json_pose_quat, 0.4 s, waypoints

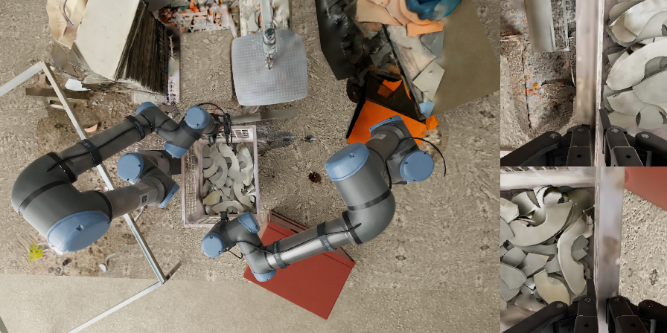R -253 178 377, 0 1 -100, -100 -4 0, 8. L 165 239 350, 0 1 -100, -100 -3 0, 10. Camera -1 -3 1437, 0 7 -100, 0 -100 -7
{"right": {"position": [-0.253, 0.178, 0.377], "rotation": [0.002, -0.721, 0.693, 0.002], "gripper": 0.008}, "left": {"position": [0.165, 0.239, 0.350], "rotation": [0.002, -0.718, 0.696, 0.003], "gripper": 0.010}}

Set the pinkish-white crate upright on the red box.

{"right": {"position": [-0.271, 0.196, 0.488], "rotation": [0.002, -0.717, 0.697, 0.002], "gripper": 0.000}, "left": {"position": [0.149, 0.254, 0.462], "rotation": [0.002, -0.715, 0.700, 0.003], "gripper": 0.000}}
